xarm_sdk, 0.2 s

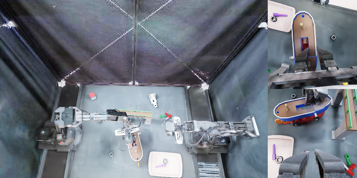R 0 -203 204, 0 57 -82, 100 0 0, 9. L -30 27 95, -49 -11 -86, -25 97 2, 28. Camera -222 6 1251, 44 0 -90, 2 -100 1
right.set_servo_cartesian([0.0, -202.7, 203.5, 179.8, -35.0, 89.9])
right.set_gripper_position(119)
left.set_servo_cartesian([-29.6, 26.9, 94.6, 178.9, -30.3, -164.7])
left.set_gripper_position(364)

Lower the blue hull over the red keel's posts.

right.set_servo_cartesian([0.1, -202.9, 203.5, 179.7, -34.9, 89.9])
left.set_servo_cartesian([-29.8, 25.7, 90.6, 179.3, -30.6, -164.8])
left.set_gripper_position(0)
